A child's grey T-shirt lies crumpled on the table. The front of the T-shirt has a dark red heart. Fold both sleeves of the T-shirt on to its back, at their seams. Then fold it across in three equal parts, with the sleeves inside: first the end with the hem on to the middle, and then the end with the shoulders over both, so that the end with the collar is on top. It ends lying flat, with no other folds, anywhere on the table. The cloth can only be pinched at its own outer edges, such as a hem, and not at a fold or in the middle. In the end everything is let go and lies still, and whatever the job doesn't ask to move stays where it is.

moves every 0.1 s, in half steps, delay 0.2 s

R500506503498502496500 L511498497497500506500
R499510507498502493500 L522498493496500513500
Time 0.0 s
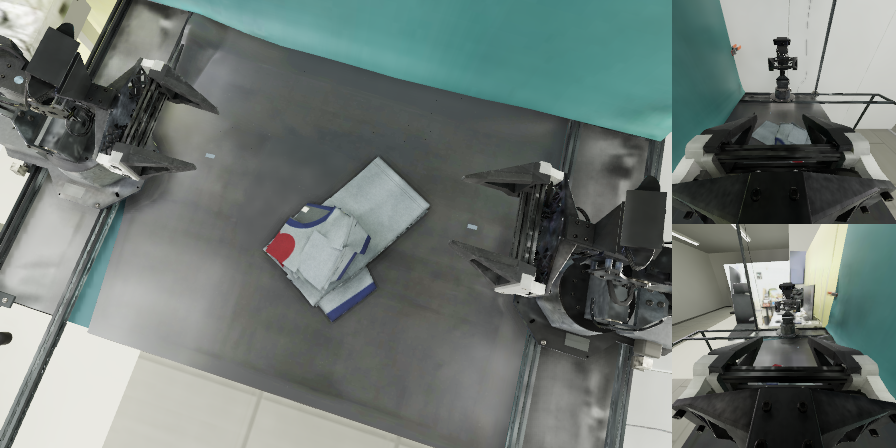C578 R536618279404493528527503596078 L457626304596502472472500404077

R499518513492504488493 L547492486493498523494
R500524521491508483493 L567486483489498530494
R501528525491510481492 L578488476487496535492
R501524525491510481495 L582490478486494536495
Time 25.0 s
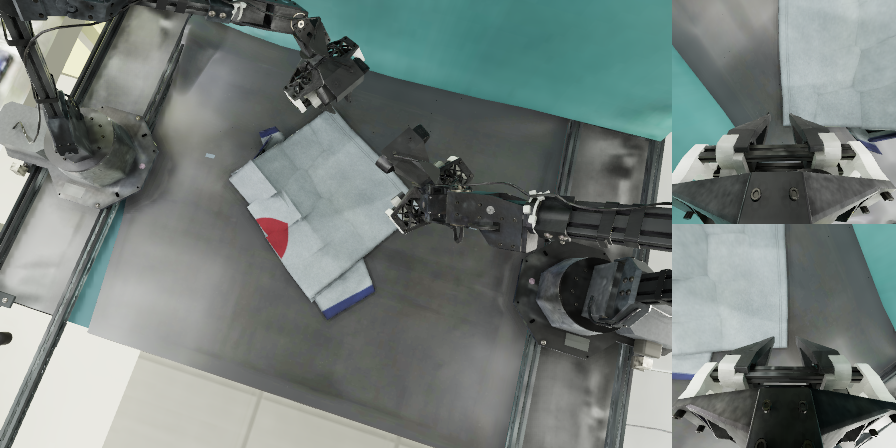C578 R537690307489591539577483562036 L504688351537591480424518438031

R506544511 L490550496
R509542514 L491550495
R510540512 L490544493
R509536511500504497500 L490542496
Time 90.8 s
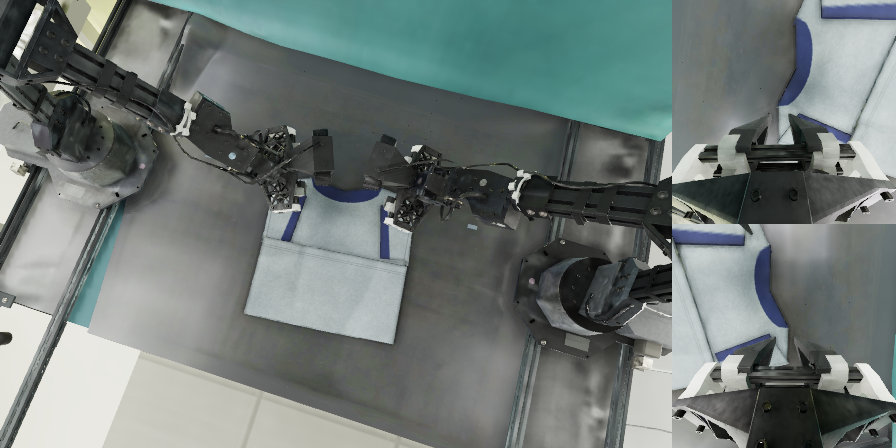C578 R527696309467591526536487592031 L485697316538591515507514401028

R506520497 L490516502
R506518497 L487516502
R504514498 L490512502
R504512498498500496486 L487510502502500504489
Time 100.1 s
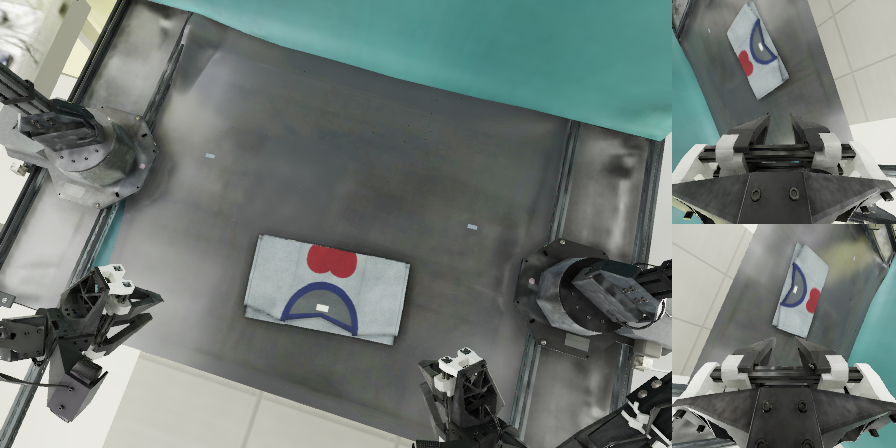C578 R532660227457583535485455588031 L431659251554583512443547432032

R501504499 L497506503
R500506500 L499504504
R500504500 L497504503
R500504500 L497504503
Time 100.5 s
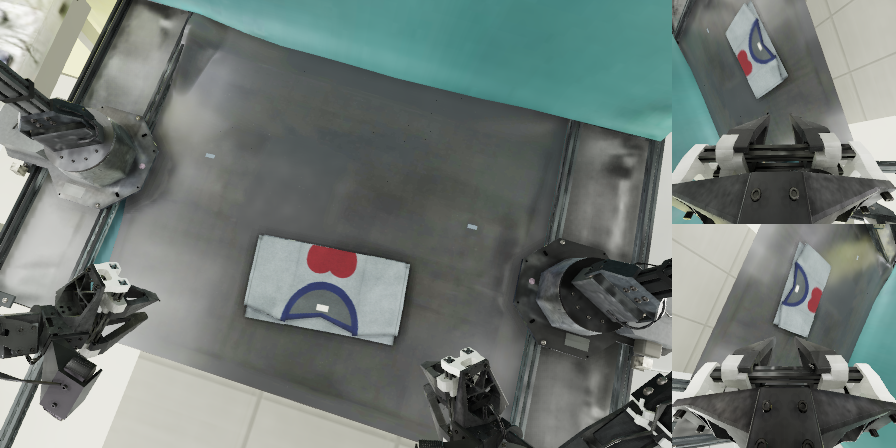C578 R532660227458584535485456588031 L431659251554583512443547432032

hold
hold
hold
hold
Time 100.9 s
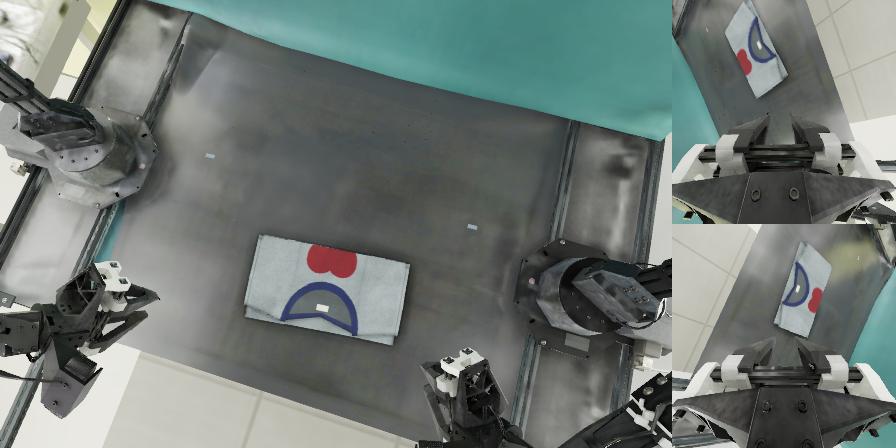C578 R533660227458584534484456588031 L431660252554583512443547433032

hold
hold
hold
hold
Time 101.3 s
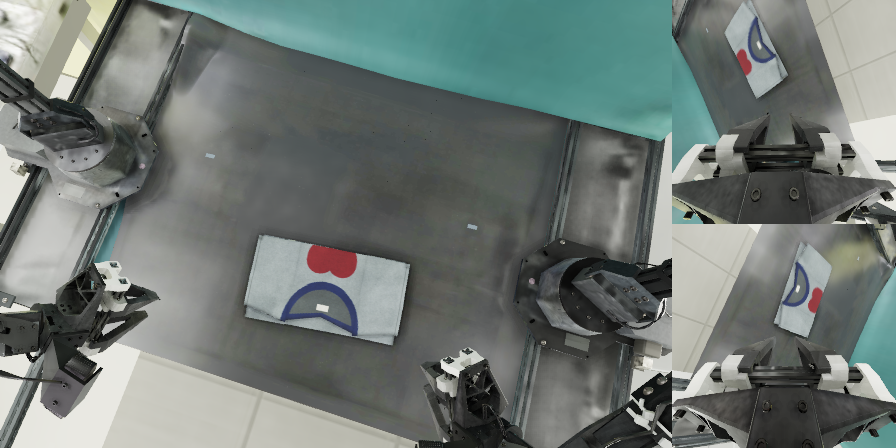C578 R532660227458584534484456588031 L430660252554583511442547433032

hold
hold
hold
hold
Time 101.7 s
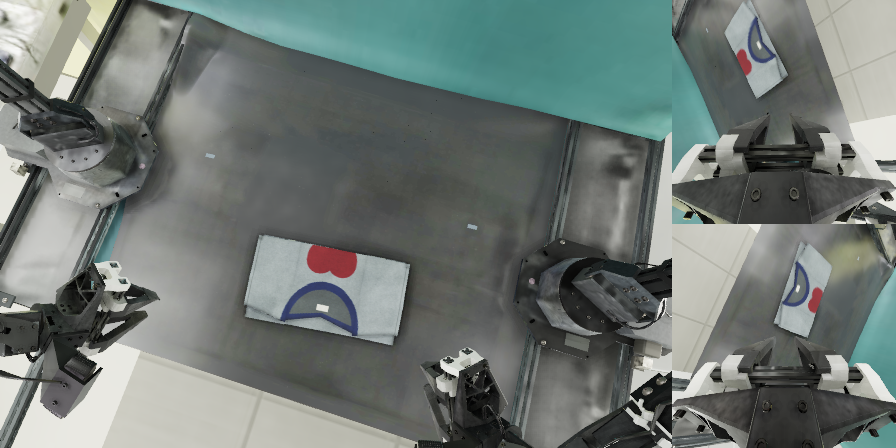C578 R532660227458584535484456588031 L430660252554583511442547433032

hold
hold
hold
hold
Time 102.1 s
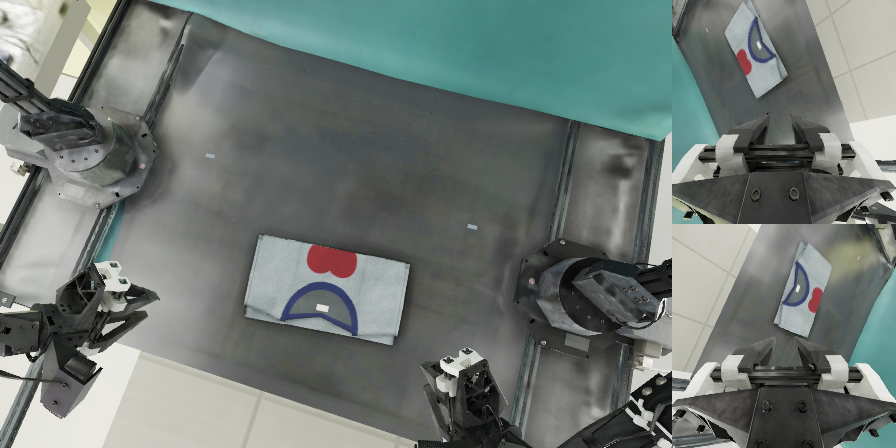C578 R532660227458584535484456588031 L430660252554583511442547433032

done
